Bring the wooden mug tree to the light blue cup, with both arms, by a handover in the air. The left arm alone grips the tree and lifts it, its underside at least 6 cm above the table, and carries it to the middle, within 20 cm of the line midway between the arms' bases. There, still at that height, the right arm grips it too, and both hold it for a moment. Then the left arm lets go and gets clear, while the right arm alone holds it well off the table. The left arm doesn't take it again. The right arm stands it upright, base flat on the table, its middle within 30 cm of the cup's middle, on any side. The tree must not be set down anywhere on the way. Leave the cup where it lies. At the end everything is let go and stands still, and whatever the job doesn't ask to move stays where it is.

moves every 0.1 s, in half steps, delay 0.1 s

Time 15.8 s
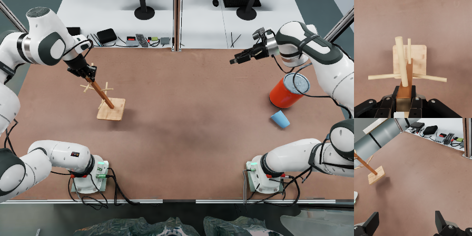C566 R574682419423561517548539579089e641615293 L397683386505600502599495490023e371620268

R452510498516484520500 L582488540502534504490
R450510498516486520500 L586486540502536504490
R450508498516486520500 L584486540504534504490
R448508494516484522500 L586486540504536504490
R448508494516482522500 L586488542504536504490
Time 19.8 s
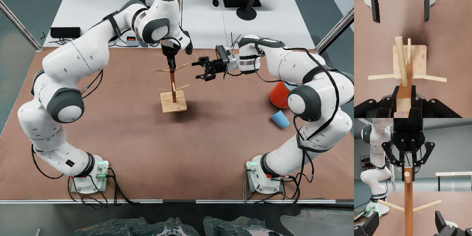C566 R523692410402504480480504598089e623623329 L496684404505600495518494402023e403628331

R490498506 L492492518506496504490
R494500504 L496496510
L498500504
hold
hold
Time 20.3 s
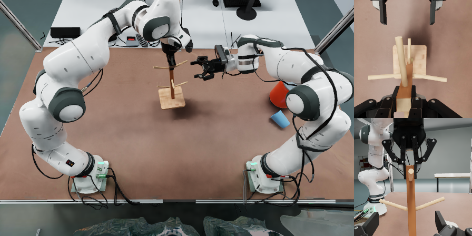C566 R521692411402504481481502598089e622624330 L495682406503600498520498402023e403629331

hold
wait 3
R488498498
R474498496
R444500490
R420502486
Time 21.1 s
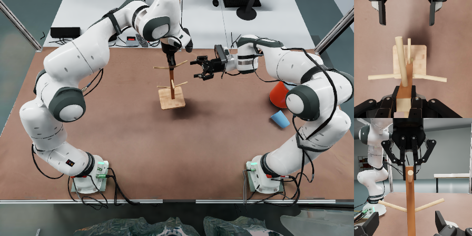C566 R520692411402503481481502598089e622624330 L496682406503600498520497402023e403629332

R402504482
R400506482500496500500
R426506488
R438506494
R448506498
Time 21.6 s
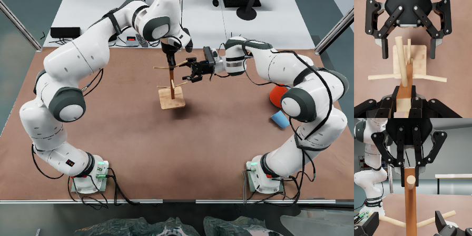C566 R504692407402503480480502598089e617625330 L496682406503600498520497402023e403629332

R452504498
R454502496
R460502496
R466502496
R472502498
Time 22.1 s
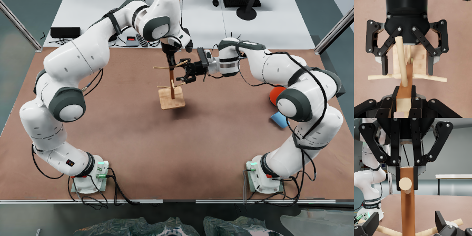C566 R496692406402503480480502598089e614627332 L496682406503600498520497402023e403629332

R474500498
R478500500
R482500500
R484500500
R488502500498500498460
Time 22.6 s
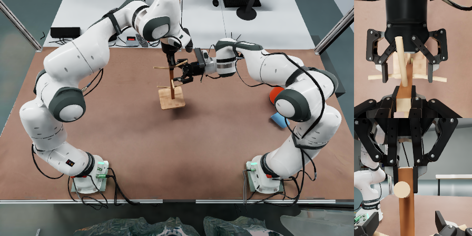C566 R493692405402503480480502598089e613627332 L496682406503600498520497402023e403629332

R490502500498500498460
R492500500498500500460
R494500500498500500460
R494500500498500500460
R494500500498500500460
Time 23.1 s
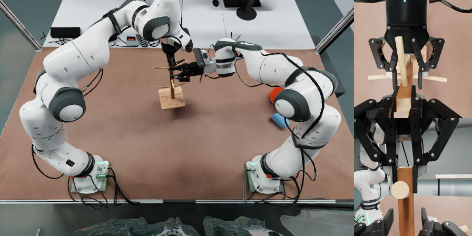C566 R492692405402503480480502598043e613628332 L495682406503600498520497402023e403629332

R496500500498500500462
R498500500498500498478
R498500500498500498478
R498500500498500498478
hold
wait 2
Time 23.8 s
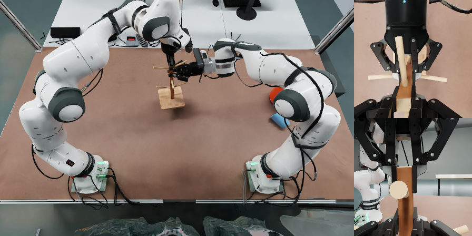C566 R492693405402503480480502598023e612628332 L495682406503600498520498402023e403629331

hold
R504498500
R508498502
R508498502
R508498502
R508498502
R508498502
R508498502
R508498500
R506498500
R506498500
R506498500
R506498500
R506498500
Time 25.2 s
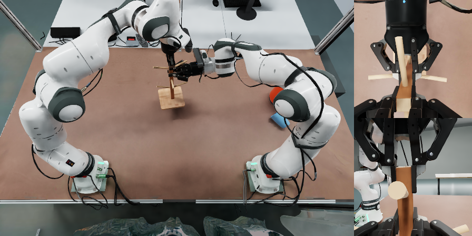C566 R492693406402504480481503598023e612628332 L495682407503600498520498402023e403629331

R506500498
R504500498
R504500498
L498502496
L498502496
L498502496
L498502496
L498502496498500500540
L498502498498500500540
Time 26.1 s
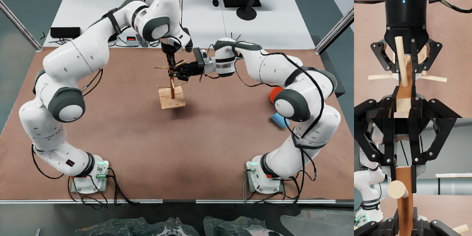C566 R492692406402504480480503598023e613628333 L495682407503600499520498402023e403629331

L498502498498500500540
R498498496 L496502500498500500540
R492496490 L496504502498498500540
R490496488 L496504504498498500529
R490496488 L496504504498498500516
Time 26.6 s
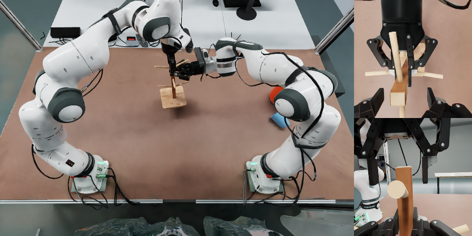C566 R494693407402504481481503598023e613628333 L496682406503600498519498402078e403629331

R492496490 L498502504
R494496494 L500502504
R498496498
R500496502
R502496502
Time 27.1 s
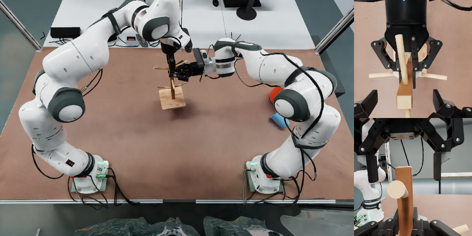C566 R492693405402504480480503598023e613628333 L495682406503600498520498402088e403629331

R502496502 L504502500
R502496502 L504502500
R502496502 L504502500
R502496502 L504480500
L502460502
L494432498
L488412496
L486412496
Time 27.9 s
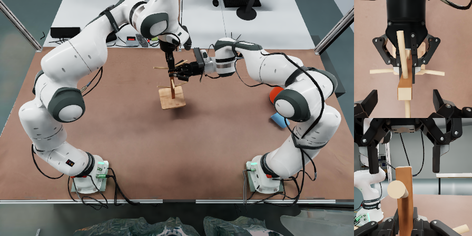C566 R492692405402504480480502598023e613628332 L493677406502600497521497402088e403629331

L468426486
L450442478
L440456472
L420466464
L406474458
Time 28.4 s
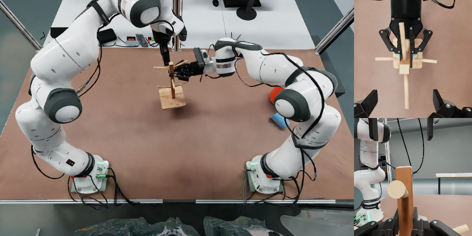C566 R493693406402504480480503598023e613628332 L487665403504600496522496402088e400627329

L402482454
R514498502500504502490 L398486452
R528500502500506502490 L398488454506502502500
R540500500500506500490 L404492460506502500500
R562500498500510500490 L418494466506502498500
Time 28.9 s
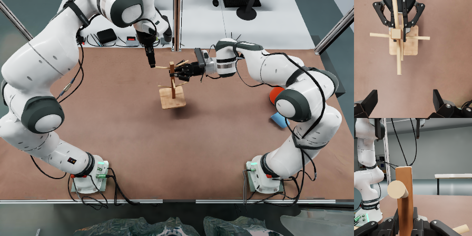C566 R494693406402504481481502598023e614627332 L472661396502600495521494402088e391620317

R580496498500514500490 L430496474506502498500
R588494496500514500490 L444498480506502498500
R598494494500516500490 L464500488506504498500
R602494494500516500490 L480502496506504498500
R598494494500516500490 L490504500506504496500
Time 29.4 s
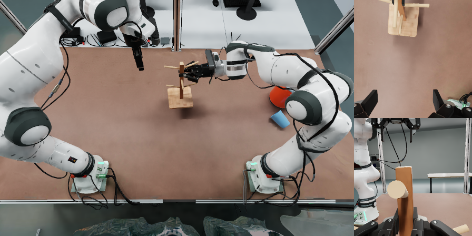C566 R508693406401504489490502599023e620623326 L461659391502600495521495402088e385616307

R598492494500516500490 L496502504506502496500
R598492494500516502490 L496502504506502496500
R594490496500516502490 L494498504506502498500
R596490496500516502490 L492498502
R596488496500516502490 L494496500
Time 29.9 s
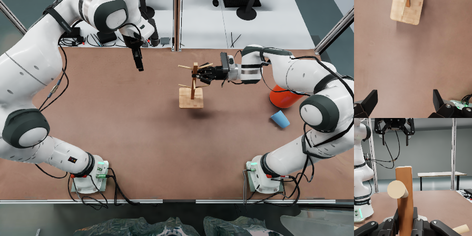C566 R526694406400505500500502600023e628618317 L461660391503600497521496402088e384616305

R592488496500514502490 L496498500
R594486494500514502490
R596486494500514502490
R594488494500514500490 L502502502
R596488492500514500490 L502502504
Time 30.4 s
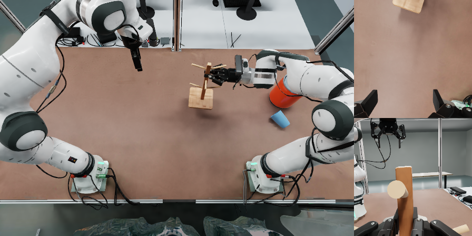C566 R543694407401504511512503599023e634616309 L460659391503600498520498402088e383616303

R598488490502512498490 L502500504
R594490490502510498490 L502500504
R596490488502510498490 L502500504
R598490488502510498490 L504500502
R594490488502508498490 L504500502
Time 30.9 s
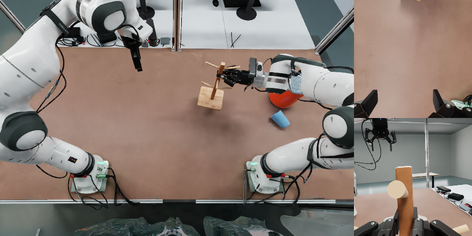C566 R560694408403503523523503597023e640615301 L460660391503600498520498402088e383616303

R596490486502508496490 L504500502
R598488488502510496490 L504500502
R594488488500508498490 L504500502
R596488488500510498490 L504500502
R596488488500510498490 L504500502
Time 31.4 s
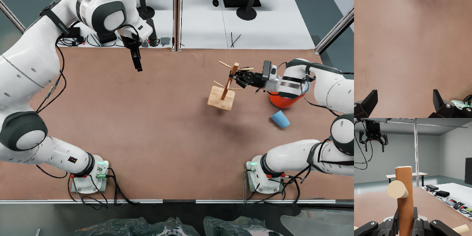C566 R578694407406504533533502594023e643615293 L460660391503600498520498402088e383616303

R592488488500510498490 L504500502
R594486488500510498490 L504500502
R596486488500510498490 L504500502
R594484490498508498490 L502498502
R596484490498508500490 L502498502
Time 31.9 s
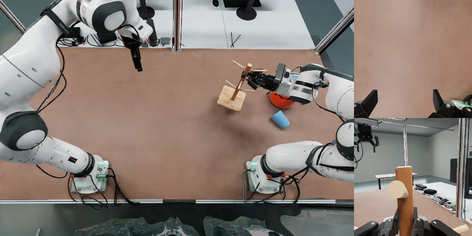C566 R595694407410504542542501591023e645616286 L460660391503600498520497402088e383616304

R598484490498506500490
R594486490496506500490
R596492492
R598498492
R594500494494496500490
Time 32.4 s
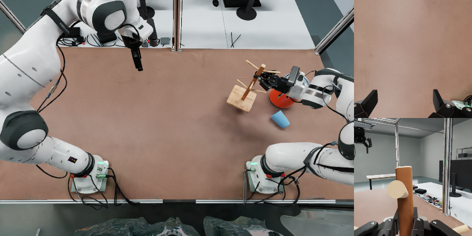C566 R612694406413503549549500587023e647616283 L460660391503600498520498402088e384616304

R594518500494494498490
R592540506492494498490
R584556510492492496490
R568582512492492494490
R554596512494490492490
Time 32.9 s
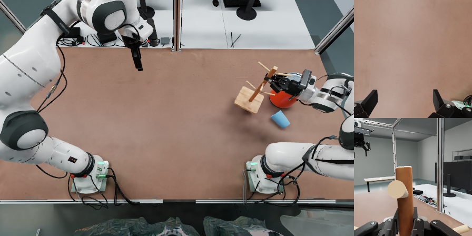C566 R626696404414501551551501586023e648616288 L460660391503600498520498402088e384616304

R540600510494490492490
R532580508494488494490
R526570508494490494490
R522556508494492494490
R520548506496492496490
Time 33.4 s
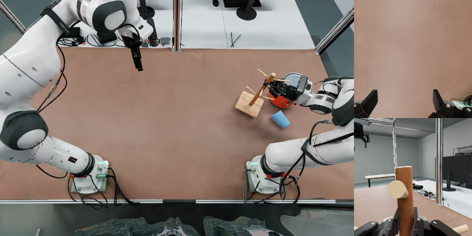C566 R630710405413503550550501587023e650616305 L460660391503600498520498402088e384616304

R518534506498494496490
R518530506498494498490
R518526508498496498490
R518524510
R518526510
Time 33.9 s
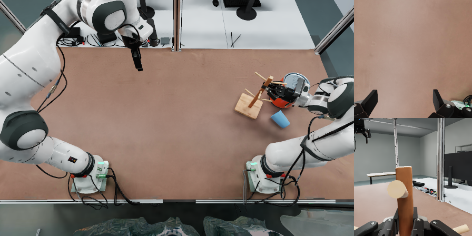C566 R630715404413504548548501587023e650617312 L460660391503600498520497402088e384616304

R518526512
R518520512
R518518512
R518516512
R518512512
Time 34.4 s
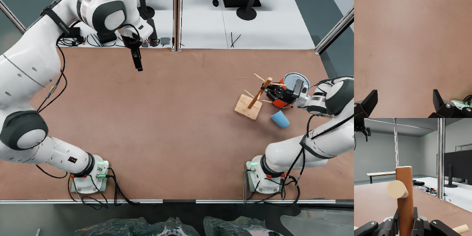C566 R630718404413504548548501587023e650618315 L460660391503600498520497402088e384616304

R518510510
R518510510
R516510510
R516510510
R516510510
R516510510
R512510506
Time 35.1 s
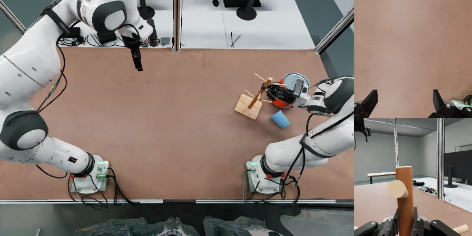C566 R631718405412503548548501588023e650619317 L460660391503600498520497402088e384616304

R506510504
R502510502
R500510498
R498508496
R498508496
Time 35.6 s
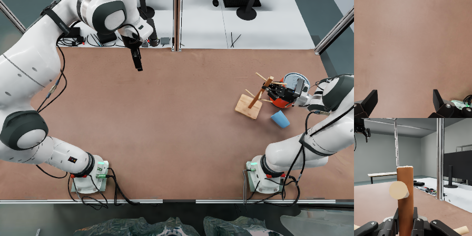C566 R633719406412503548548501588023e650619320 L460660391503600498520498402088e384616304

R498508496
R498508496
R498506496496498496540
R500502496496500496540
R500502494498500498540
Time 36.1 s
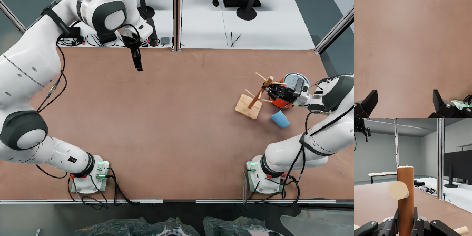C566 R633719407412504548548501588027e650619320 L460660391503600498520498402088e384616304

R496494492498498500540
R508482482500498502540
R522476474500496502533
R546466462500498504521
R564452454500498504508
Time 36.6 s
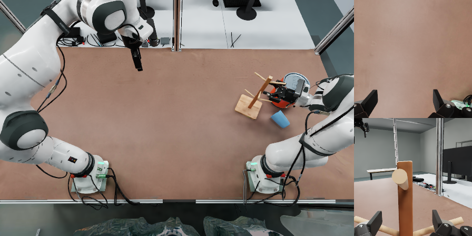C566 R635721406412507548548501588085e651619319 L460660391503600498520498402088e384616304

R562448456502498506500
R558444456502498508500
R548444460502498508500
R538450464500496508500
R530454468500496508500
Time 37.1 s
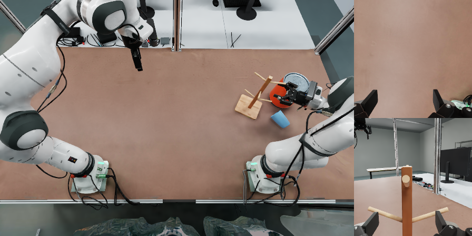C566 R648718400413508548549500587089e653619317 L460660391503600498520498402088e384616304

R522456472500496508500
R516460474500496508500
R512462476500496508500
R510464476500496508500
R508466478500496506500
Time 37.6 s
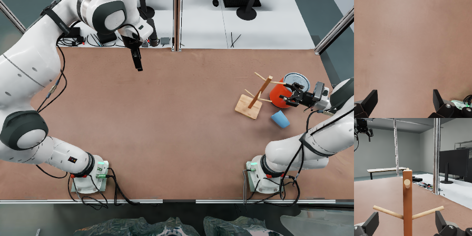C566 R654715397413507548549500587089e654619316 L460660391503600498520498402088e384616304

R508466478500496506500
R508466478500496508500
R504466480500496508500
R500468482500496508500
R496472486500496508500
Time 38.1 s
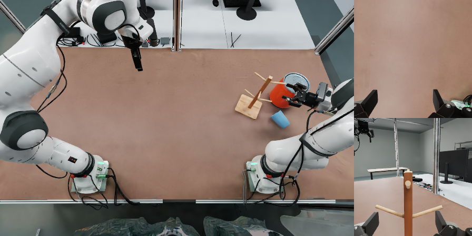C566 R656714395413508548549500587089e655619315 L460660391503600498520498402088e384616304

R492472486500496508500
R492474486500496508500
R492474486500496506500
R494478490
R496482494
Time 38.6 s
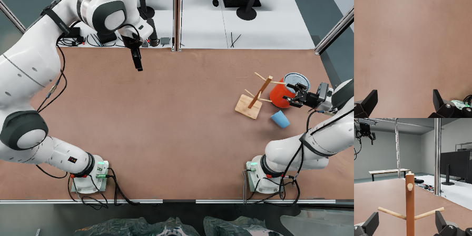C566 R656712394412506547547501588089e655619315 L460660391503600498520498402088e384616304

R496486496
R496492498
R494498500
R494504500
R496506500
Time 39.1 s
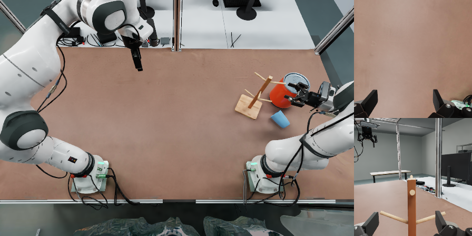C566 R656709393412505547547501588089e655618312 L460660391503600498520498402088e384616304

R498508500
R500508500
R500508500
R500506500
R500506502
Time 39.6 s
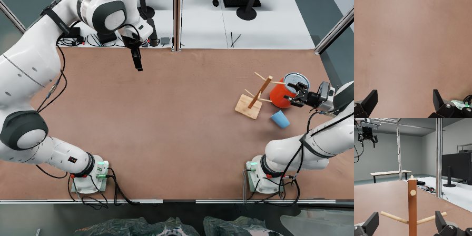C566 R655710393412505546547502588089e655618312 L460660391503600498520498402088e384616304

R502504502
hold
hold
hold
hold
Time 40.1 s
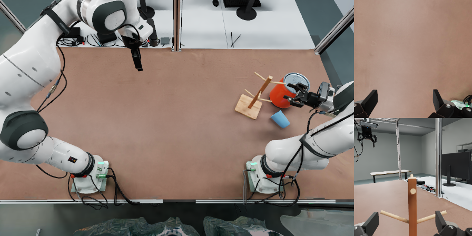C566 R656710393412505547547502588089e655618312 L460660391503600498520498402088e384616304

hold
hold
hold
hold
hold
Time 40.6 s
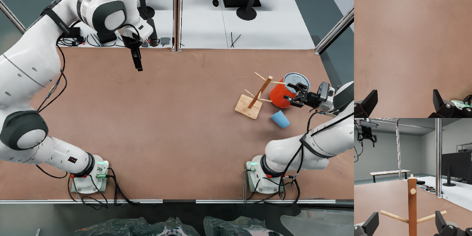C566 R656710393412505547547502588089e655618312 L460660391503600498520498402088e384616304

hold
hold
hold
hold
hold
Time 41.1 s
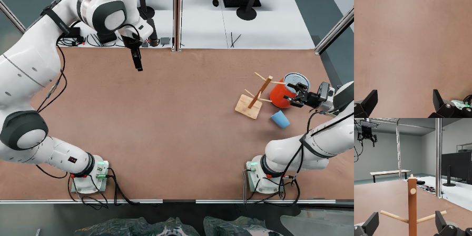C566 R656710393412505547547502588089e655618312 L460660391503600498520498402088e384616304

done
